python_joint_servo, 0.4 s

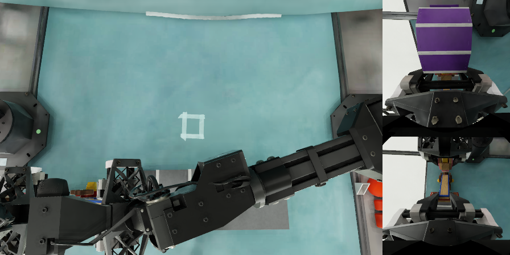R joints 19 36 -43 171 -65 -162, -176 142 214, -4 54 -84, 100 4 -1, 31. L joints -46 -18 38 0 69 132, -181 290 136, -1 0 -100, 100 3 -1, 63. Camera -131 8 668, 21 -1 -98, 0 -100 1
right.servo_j([0.336, 0.631, -0.748, 2.982, -1.130, -2.828])
right.gripper.move(0.031)
left.servo_j([-0.801, -0.306, 0.663, -0.002, 1.200, 2.307])
left.gripper.move(0.063)

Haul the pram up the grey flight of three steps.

right.servo_j([0.337, 0.649, -0.769, 2.984, -1.120, -2.843])
right.gripper.move(0.000)
left.servo_j([-0.790, -0.300, 0.665, 0.015, 1.198, 2.306])
left.gripper.move(0.021)
